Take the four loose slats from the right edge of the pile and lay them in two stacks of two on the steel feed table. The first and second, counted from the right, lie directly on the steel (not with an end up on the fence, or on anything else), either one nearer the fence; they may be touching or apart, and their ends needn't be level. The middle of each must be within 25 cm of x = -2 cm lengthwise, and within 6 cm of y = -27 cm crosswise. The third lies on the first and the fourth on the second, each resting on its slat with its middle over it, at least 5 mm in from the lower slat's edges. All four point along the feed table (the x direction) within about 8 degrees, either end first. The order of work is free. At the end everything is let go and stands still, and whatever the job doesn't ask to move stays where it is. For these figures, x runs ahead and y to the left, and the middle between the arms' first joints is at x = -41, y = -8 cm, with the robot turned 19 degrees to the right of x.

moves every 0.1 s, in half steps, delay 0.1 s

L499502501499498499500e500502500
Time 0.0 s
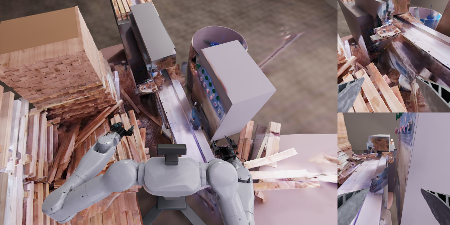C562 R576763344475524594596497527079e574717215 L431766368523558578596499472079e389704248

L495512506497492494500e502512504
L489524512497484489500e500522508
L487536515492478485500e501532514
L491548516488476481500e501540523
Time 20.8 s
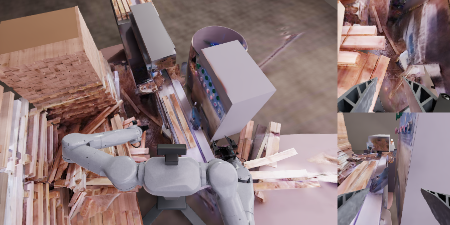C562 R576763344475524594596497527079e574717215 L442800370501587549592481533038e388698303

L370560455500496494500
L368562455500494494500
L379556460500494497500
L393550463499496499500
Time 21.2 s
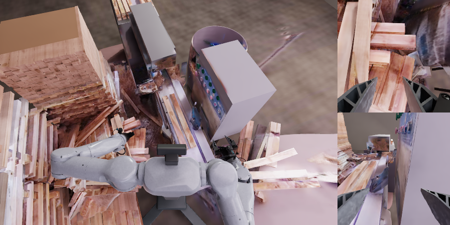C562 R576763344475524594596497527079e574717215 L418811362504586551591475534038e383697289

L427534474
L451524480500498500500
L480510490
L488506492
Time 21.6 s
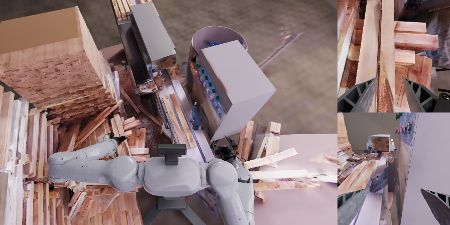C562 R576763344475524594596497527079e574717215 L408816359505586551590474535038e383696286

hold
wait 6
L502510504
L503518508
L508530512
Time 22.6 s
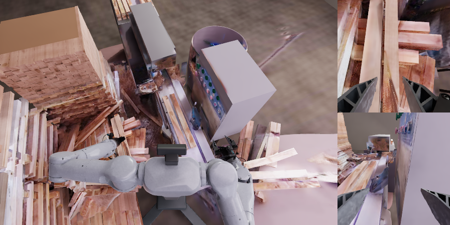C562 R576763344475524594596497527079e574717215 L407818359505586551590474535038e383697288

L508536515
L508532510
L505526507
L506524505
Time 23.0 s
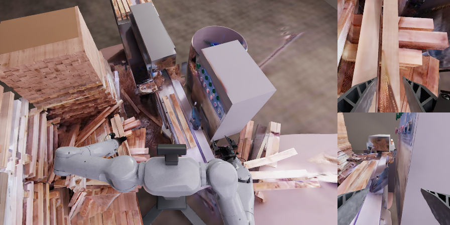C562 R576763344475524594596497527079e574717215 L408824362505586551590474535038e385701294

L507524507
L507522507
L507518507
L504512504
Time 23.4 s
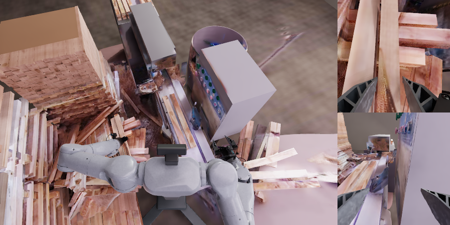C562 R576763344475524594596497527079e574717215 L410828363505586551590474535038e386703298

L501506501
L500504500500498500462
L500502500500498500462
L504500501500500500469
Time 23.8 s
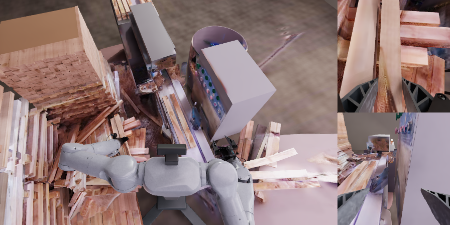C562 R576763344475524594596497527079e574717215 L409829363504586551590474535032e386704299

L504500501500500500469
L504500501500500500469
L504500501
L504500501
L504500501
L504500501
L504500501
L504500501
L504500501
L504500501
L504500501
L504500501
L507490504
L509478505
L513448512
L517424520
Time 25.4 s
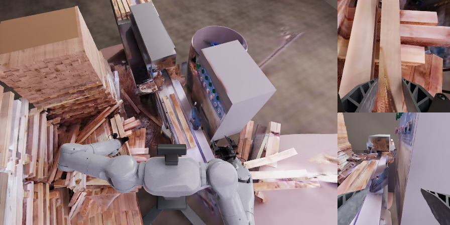C562 R576763344475524594596497527079e574717215 L411825362504587550590476535032e386702297

L547410526501500501490
L569408528500500506490
L596408528499504507490
L603412529498504509490
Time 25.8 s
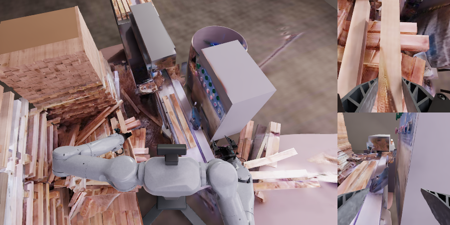C562 R576763344475524594596497527079e574717215 L421809365499588547591482536032e384697294

L612414529499504507490
L615414528500506508490
L617422528498506509490
L622430532499506507490e544520591
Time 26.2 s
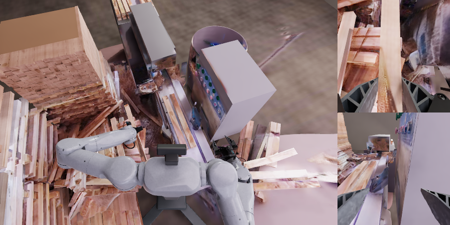C562 R576763344475524594596497527079e574717215 L442794369492590544593491536032e389698306

L625442538499506507490e559526599
L632458533497504506490
L632470539499504504490
L631478543499506504490
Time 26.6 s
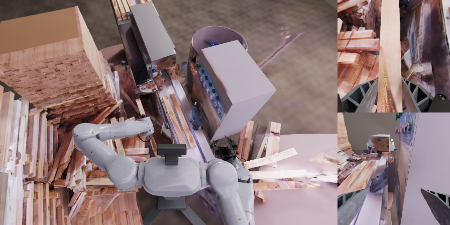C562 R576763344475524594596497527079e574717215 L466785375487590541594497535032e403701325

L614482538502504504490
L599484533502502504490
L569490522
L545490516e545476528
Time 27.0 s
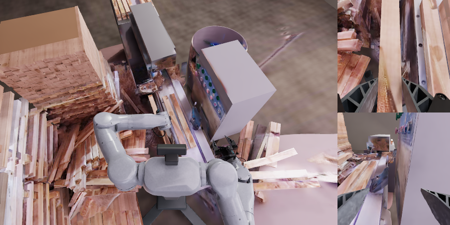C562 R576763344475524594596497527079e574717215 L485783381485590541594500533032e419702338

L519494509e523472516
L505492510
L500496503
L501496501
